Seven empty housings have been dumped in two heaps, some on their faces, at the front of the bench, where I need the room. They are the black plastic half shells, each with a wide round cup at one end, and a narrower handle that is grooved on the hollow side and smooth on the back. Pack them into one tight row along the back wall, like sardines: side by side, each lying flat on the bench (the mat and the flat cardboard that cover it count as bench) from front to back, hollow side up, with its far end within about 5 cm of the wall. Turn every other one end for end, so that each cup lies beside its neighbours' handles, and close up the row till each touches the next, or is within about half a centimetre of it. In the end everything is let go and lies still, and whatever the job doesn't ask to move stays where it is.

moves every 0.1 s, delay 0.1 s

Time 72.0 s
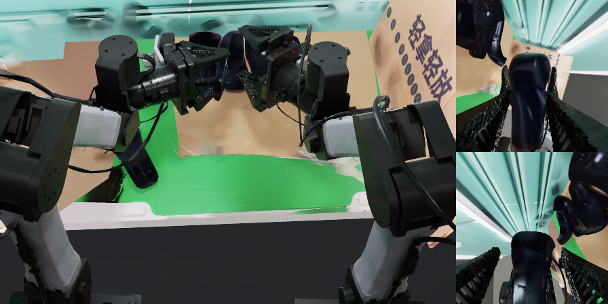C560 R506693414433516572498597477092 L500690404591510541500403523055

R498504508
R499506507498501502500
R499507507498501502500
R499507507498501502500
R499506505
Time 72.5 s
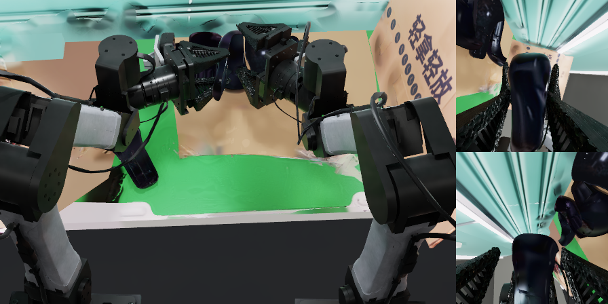C560 R505693416433516572498597477092 L500690404591510541500403523055

R499501503
R499498502
R500498501
hold
hold
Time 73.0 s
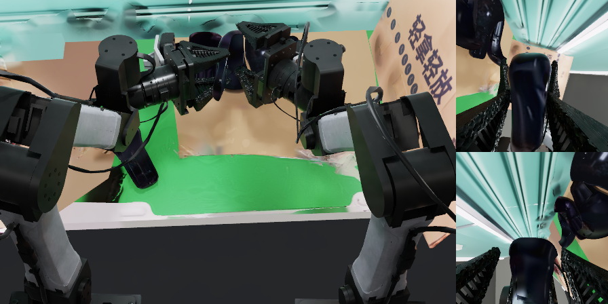C560 R505694417433515573496597476092 L500690404591510541500403523055

R500502500
R500502500
R500502500
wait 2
R500501500499500500460
R500501500499500500460
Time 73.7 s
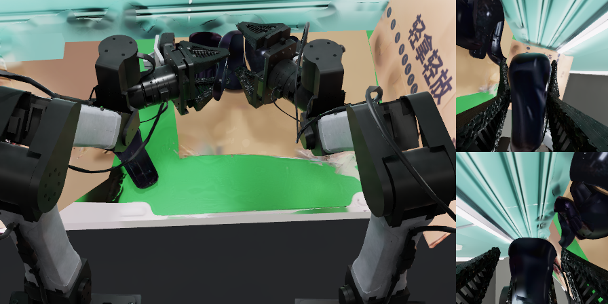C560 R505694417433515573496597476084 L500690404591510541500403523055

R500501499499500500474
R500500500500500500483
R501500500500500500483
R501500500500500500483
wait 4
L500501500499500500537
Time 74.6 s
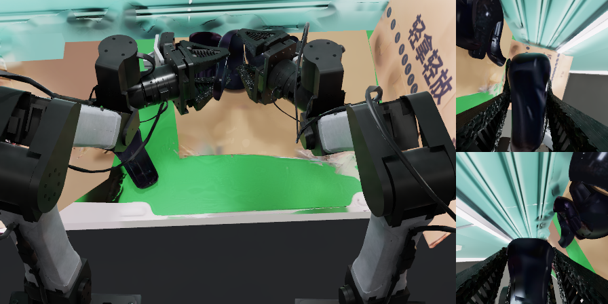C560 R505694417433516573496597476067 L500690404591510541500403522055

L500501500499500500537
L500501500499500500526
hold
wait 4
R507498493 L490499496
R514497486 L480498492
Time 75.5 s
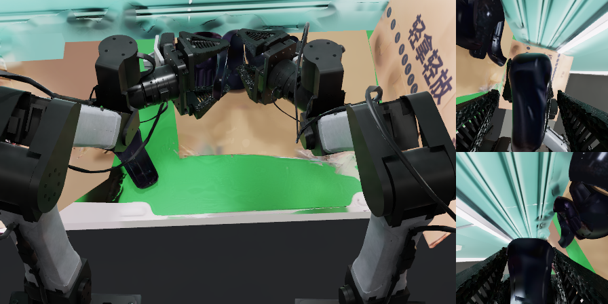C560 R505694417433516573496597476067 L500690404591510541500403523091

R521498490502502493490 L470497488502497503500
R527496497505503487490 L467498484503496506500
R529496506507504480490 L479502487503494513500
R529501511507504475490 L489506492502492517500
R530501514506504473490 L494515495500489522500
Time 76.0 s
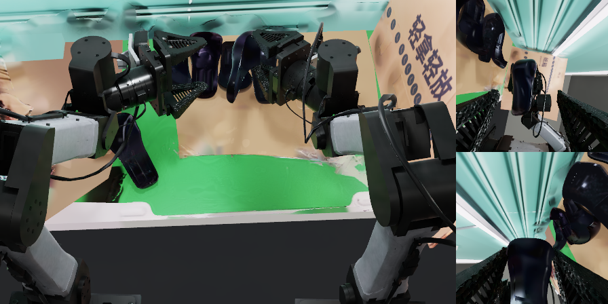C560 R513695417438520576506598479067 L491685401587512548504402518091

R532500515507504471490 L494521498498486525500
R534500513506504470490 L492524498498486527500
R536501511505504469490 L488522499498486528500
R536502508504503469490 L483522500499487529500
R536503506503502469490 L481522498499488529500
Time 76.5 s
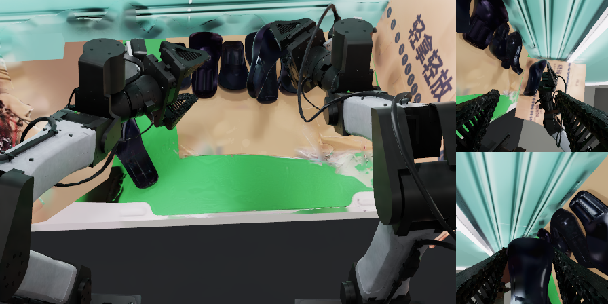C560 R524696424449532580536592485067 L489690398573535558528406521091

R536503505502500469490 L479523496498489530500
R536503504501499468490 L477523495498490530500
R535504504500498468490 L475523495498490530500
R534507504499498468490 L473523495498491530500
R532512505497497469490 L472523495498491530500
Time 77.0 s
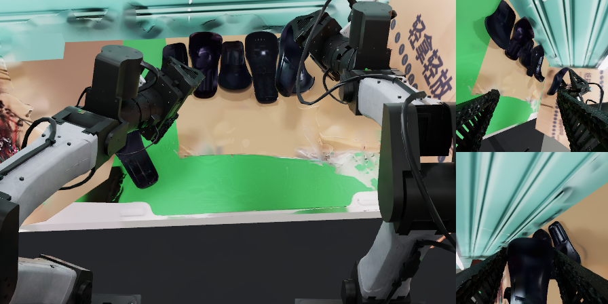C560 R536696428463544581565575489067 L483699395551558564554421529091

R530516507495496469490 L471521496498492530500
R528521510492495469490 L469520497498492530500
R526525511491495469490 L468519498498492530500
R524527513490494470490 L468520498497492531500
R522527513489494470490 L468522498497492531500
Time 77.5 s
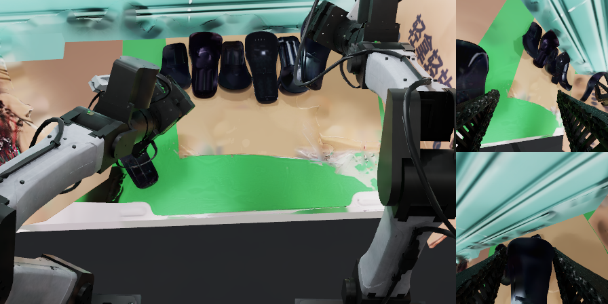C560 R545698435475555580587549493067 L473707392524573564574443536091

R520527515489493470490 L467523497496492532500
R519528516488493471490 L466522497496492532500
R515531517488492471490 L465516496497492532500
R512533517487492472490 L465510495498493532500
R509529508489493479490 L472504497499494525500
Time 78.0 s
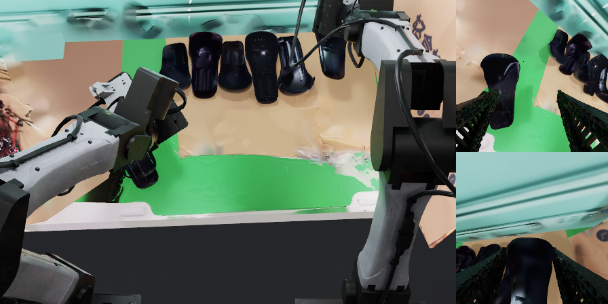C560 R552704445490566574598518498067 L464715390494578562585471544091

R501530501490495485490 L476503499499495520500
R496529496492496490490 L480504501499496516500
R493527498493497493490 L483505502499497514500
R493525499495498495490 L485505502499498513500
R494520500496498496490 L486505501499498512500
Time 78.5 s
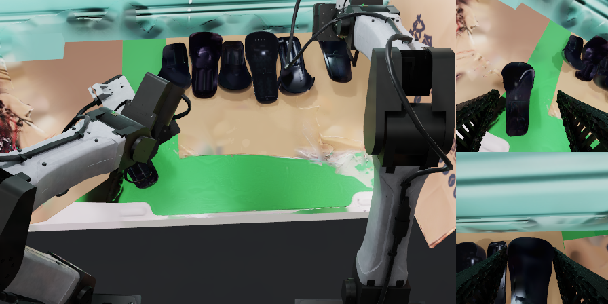C560 R553713448496573569600503502067 L458716389479576561587485547091

R495516501498499497490 L487505501499498511500
R495514502498499497490 L487506501498498510500
R495514503499499497490 L488507500498498510500
R494514503499499497490 L488507500498498509500
R495512504500499497490 L489506500499498509500
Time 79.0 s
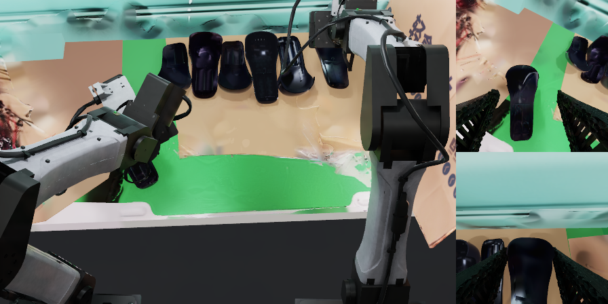C560 R552718448497574567600502503067 L456716389475575561587490547091

R495509503500499497490 L489506500499498508500
R496507502 L491506500499498508500
R497505501 L491507500498498507500
R497505501 L492507500498498507500
R497506500 L492506500499498506500
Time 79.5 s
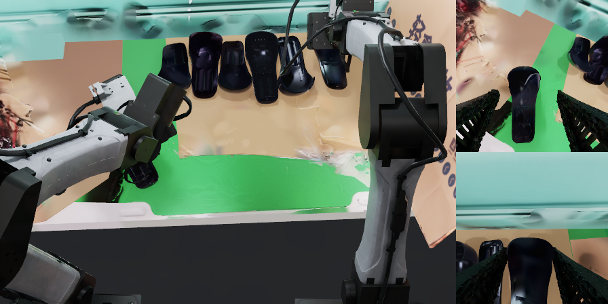C560 R552719449497574567600501503067 L455716389473574561588493548091

R497505500 L494504500499499505500
R498504500 L496501500500499503500
L498501500
hold
hold
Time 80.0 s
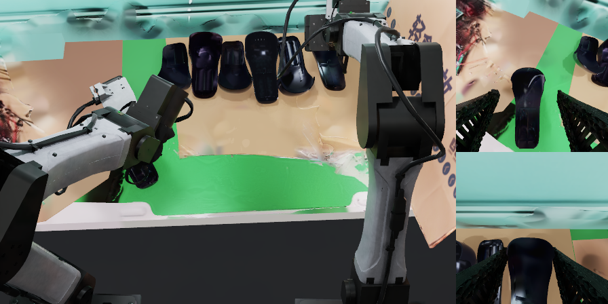C560 R551720449498575567600499504067 L453717389468573560587498549091

hold
hold
R497507500 L497507505
R494513500499500501490 L494512509
R492517500 L493515511
R493515498 L495512507
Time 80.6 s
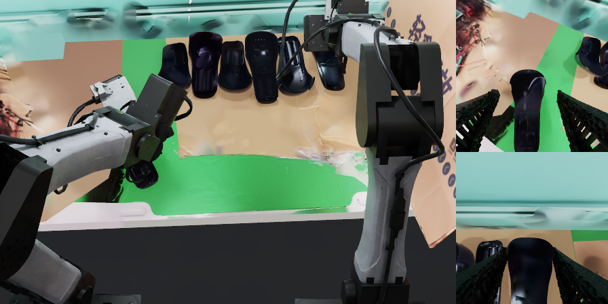C560 R550721449498574567600499504067 L452719391467573560587498550091

R494510497 L498511506
R496506496 L499510506
R497506496 L497512506
R497507495 L498513505
R497508494497501502490 L499512504498502498500
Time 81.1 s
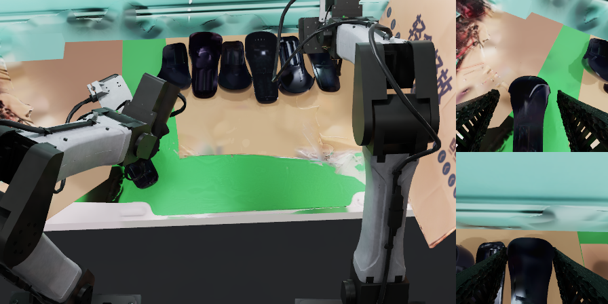C560 R548723450498574567600499505067 L450722394465572560586499550091

R497509494497501502490 L500512504498502497500
R497509494497501502490 L500511503498502497500
R497509494497501502490 L501509502499502497500
R497508494497501502490 L503508500499502497500
R497508494498501502490 L504507499498502497500
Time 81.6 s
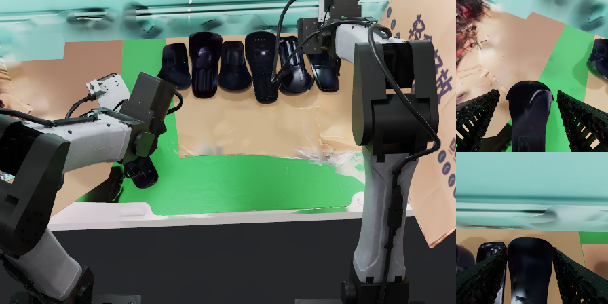C560 R548723450497574567600499505067 L449723396465571560586500550091

R498508494498501502490 L503507498498502497500
R499507495 L503507498498502497500
R499502498 L503506498498502496500
R499502498 L502505498498501497500
R499502498 L502504498
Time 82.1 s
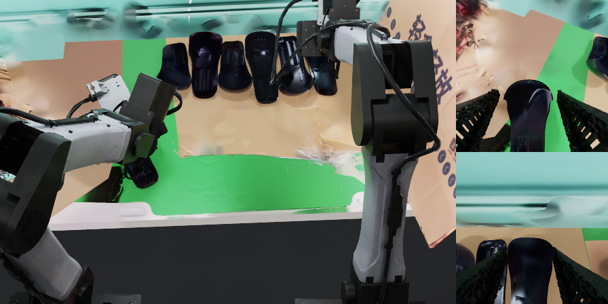C560 R547725449497575566600500504067 L449724396466572560587499550091

R499502498 L501502499
R499502498
R500502498
R500502498
R500502498
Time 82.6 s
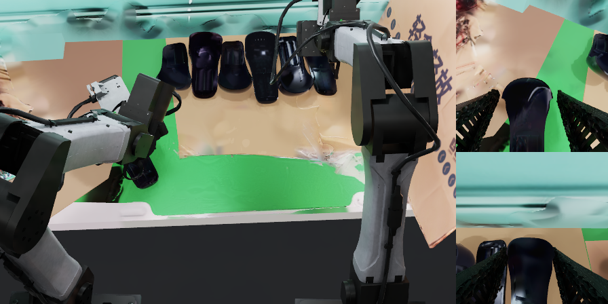C560 R547725449497574567600500504067 L450725396468573560587498549091

R500502498
R500501498
R500501498499500499517 L500500499500500500460
R500502498499500499517 L500500499500500500460
R500501498499500499514 L500500500500500500476
L500500500500500500484
R500497501 L500500500500500500484
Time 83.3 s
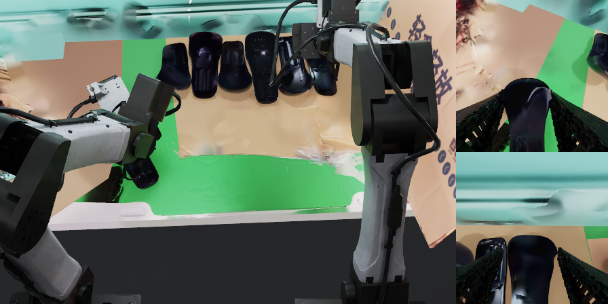C560 R547726448497575566600500504082 L449725396468574560587498549066

R500497501 L500500500500500500484
R500497502
R501497502
R501490501
R501483500
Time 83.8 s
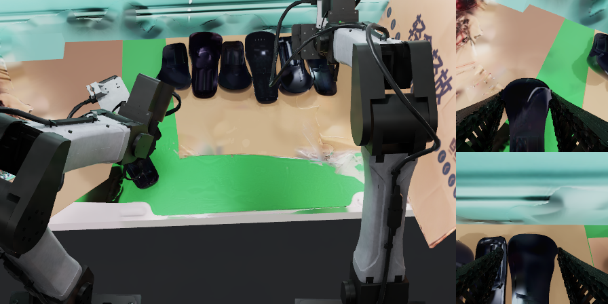C560 R547726448497576565600500504082 L449725396468574560587498549066

R501471495 L500490500
R500459491501500500500 L500481501
R499449482500501500500 L499467507500501500490
R498439477 L499452515500503499490
R497441474502501500500 L497454531500507499490
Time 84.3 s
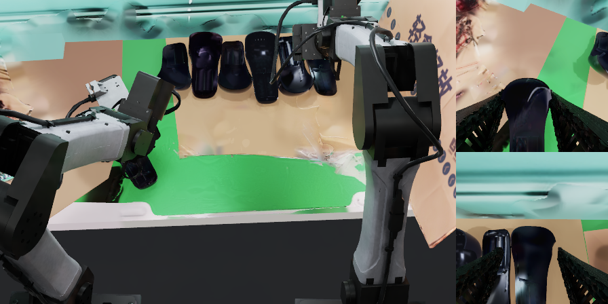C560 R547722444497578562600500504082 L449723396467575558587500549066

R498452471501502500500 L496463540499511498490
R500469469498502500500 L496477539497514499490
R501480465496503500500 L502487540496517500490
R501482464496503500500 L508490543497519500490
R500479466497503500500 L511487545499518500490
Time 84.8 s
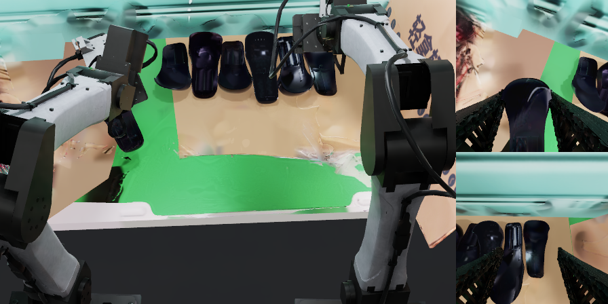C560 R545708435497579561600500505082 L445714410474576559591499542066

R500475467499503501500 L515484548502518499490
R501476466499504501500 L520482550504518499490
R502480465499504500500 L521483549504518499490
R502482464498504500500 L521486551505518499490
R502484465498504500500 L519488551506517499490
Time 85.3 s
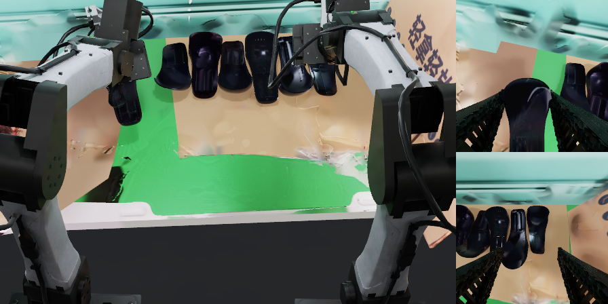C560 R544703423497581558600501504082 L449714425485578560597500524066

R503485467498504500500 L518489548507516499490
R504487475499503500500 L515487538507513499490
R504488477500503500500 L514491530508510499490
R504490479500503500500 L513493526508508499490
R503491479500503500500 L512496524508506498490
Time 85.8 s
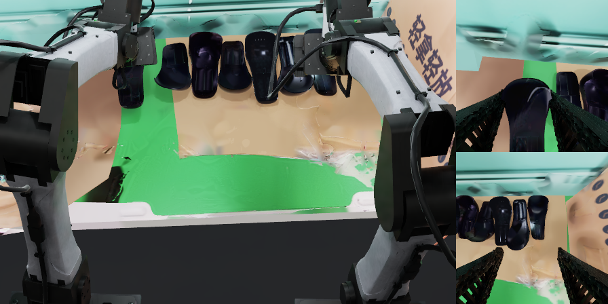C560 R543700414498583555600501503082 L452717435492578562599501511066

R503489482 L511497523507506498490
R503490485 L511494522507505498490
R504491486501503500500 L510492521507505498490
R503491487 L510491521508504498490
R503491487 L510490521508504498490
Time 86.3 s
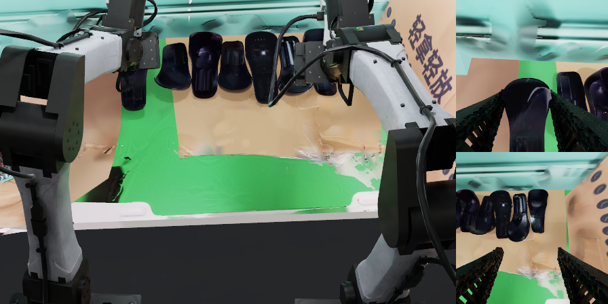C560 R543699409498584554600501502082 L453722437494578562600501508066

R503491487501502500500 L509490521508504498490
R503491489 L509490518507504498490
R503492492 L509488517507503498490
R503492493 L508486516506503498490
R503493494 L508486515506503498490
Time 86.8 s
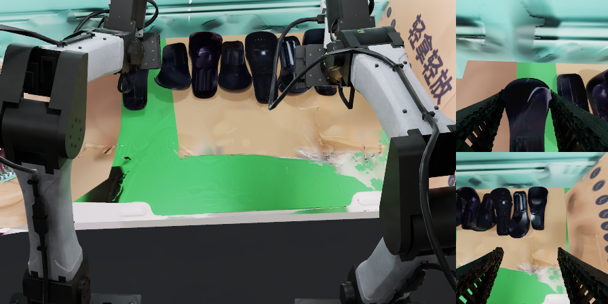C560 R543699407498584554600501502082 L454723439494577563600502507066

R503493494 L508487515506503498490
R503492494 L508486515506503498490
R503493495 L507487513505502498490
R502495498 L505489509504502499490
L504494505
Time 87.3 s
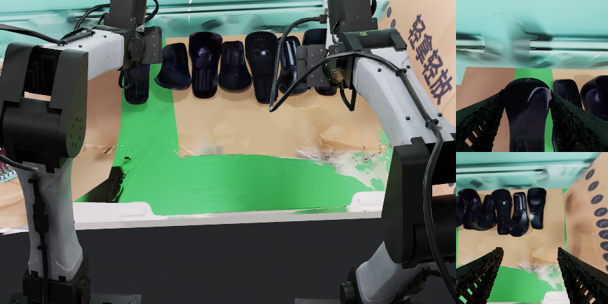C560 R544697406499583555600501501082 L455721442497575566600500505066

L502499501
R501502500
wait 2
L503505500
L504509501500500499490
L505512501
L505512500
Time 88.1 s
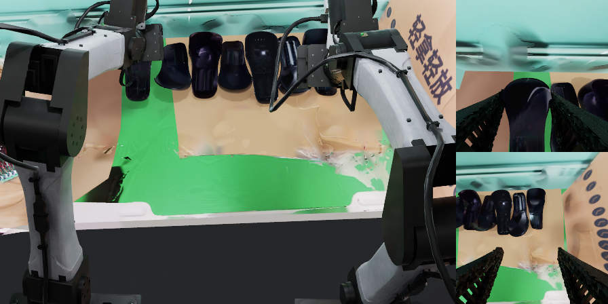C560 R544697406499583555600501500082 L456721443497574568600500504066

L506511500500500498490
L506509499
L508509497
L510509496
L510509496
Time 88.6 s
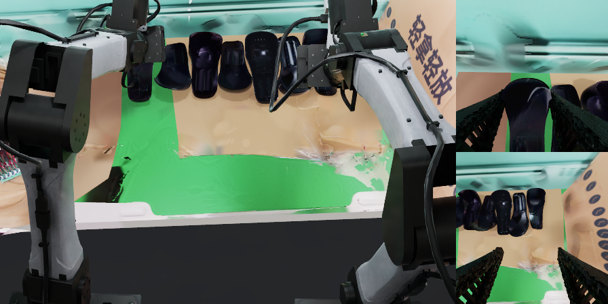C560 R544697406499583555600501500082 L456723445498573568600499504066

L508508495
L505507495
L503506495
L503505496
L503506495
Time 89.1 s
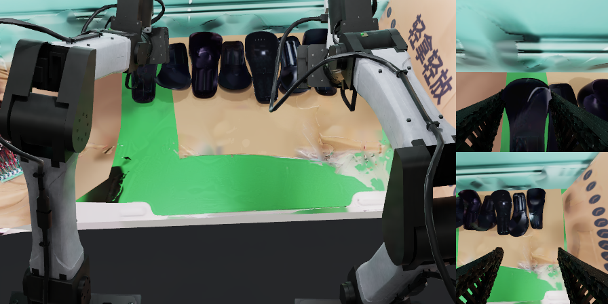C560 R544697406499583555600501500082 L458724445499573568600499503066

L502506495
L501505496
L500506496
L500505496
L500505496
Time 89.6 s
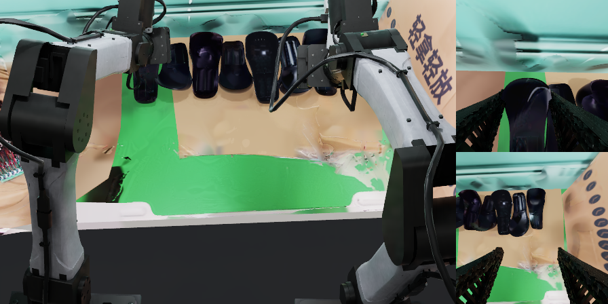C560 R544697406499583555600501500082 L459724444499573568600497504066

L499503497
L498501499
hold
hold
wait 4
L499500500500500501517
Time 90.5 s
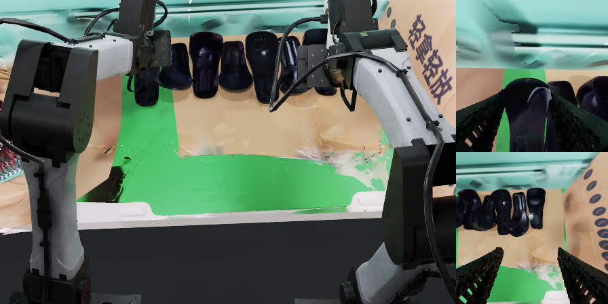C560 R544697406499583555600501500082 L459725443500574567600497504066

L499500500500500501517
L499500500500500500514
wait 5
L500490498
L500480495
L499464484498501501500
L498449473497501501500
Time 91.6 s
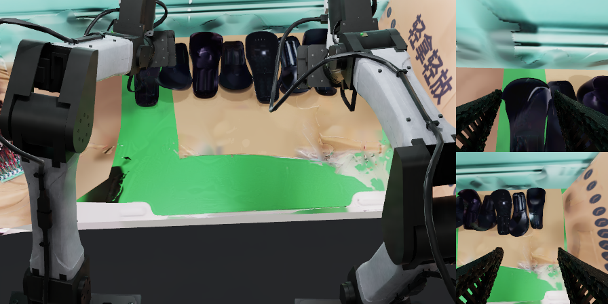C560 R544697406499583555600501500082 L459725443499575567600498504082

L494435459496502501500
L493433447495502501500
L488451443493503501500
L484471443490503501500
L482485448488503501500
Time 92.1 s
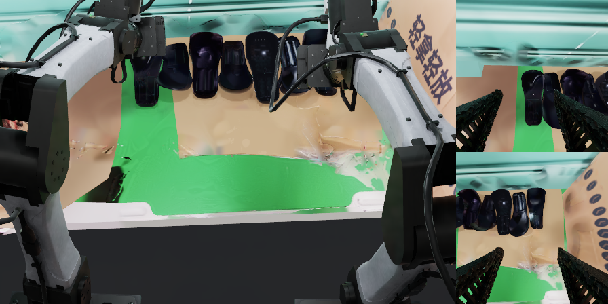C560 R544697406499583555600501500082 L456703430499575567600498503082

L485492459489503501500
L485491464492502500500
L488490467494503499500
L490489468495503499500
L491487473496503499500
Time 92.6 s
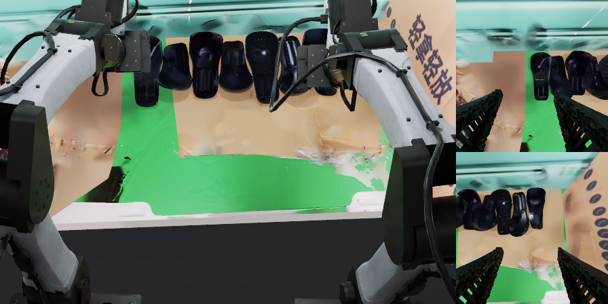C560 R544697406499584555600501500082 L451701419499580559600500502082

L493488477497502499500
L494490479497502499500
L494492479497502499500
L495492480497502499500
L495491481497502499500
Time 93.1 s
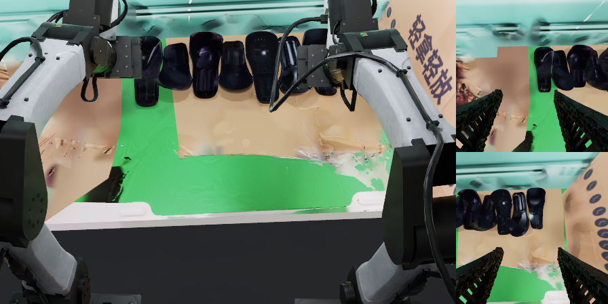C560 R544697406499584555600501500082 L448699414499582558600500501082

L495490482497502498500
L496491484498501498500
L498491486
L499492488
L500493489
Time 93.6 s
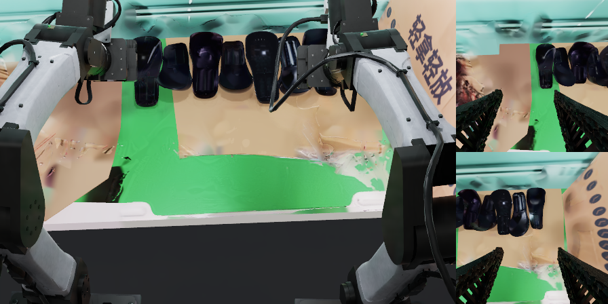C560 R544697406499584555600501500082 L447699411499582557600500501082

L500493489
L500493489
L500494491
L499496494
L499500497
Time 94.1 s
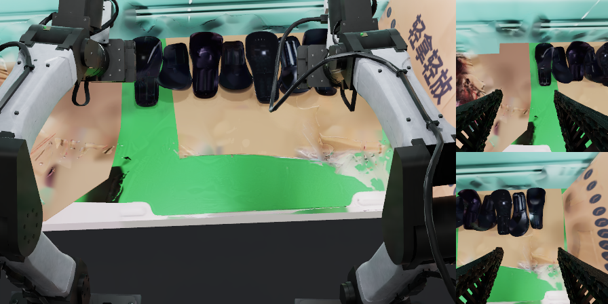C560 R544697406499584555600501500082 L447697409501582557600499500082

L500502499
hold
hold
hold
hold
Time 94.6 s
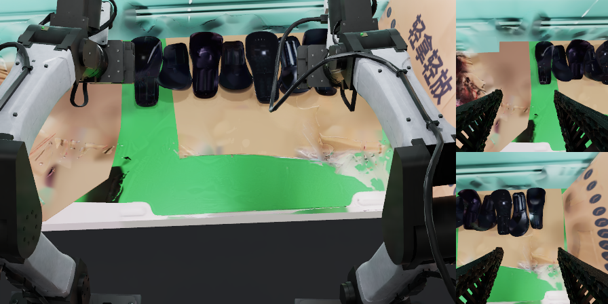C560 R544697406499584555600501500082 L447697408501583556600499500082

hold
hold
hold
hold
hold
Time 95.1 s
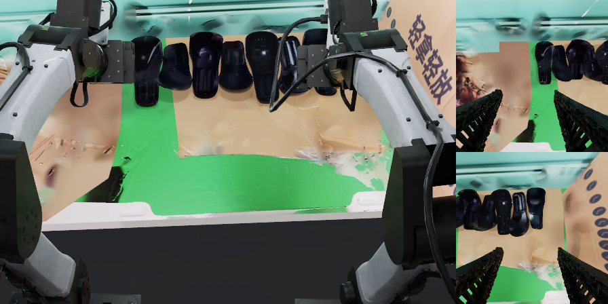C560 R544697406499584555600501500082 L447697408501583556600499500082

hold
hold
hold
hold
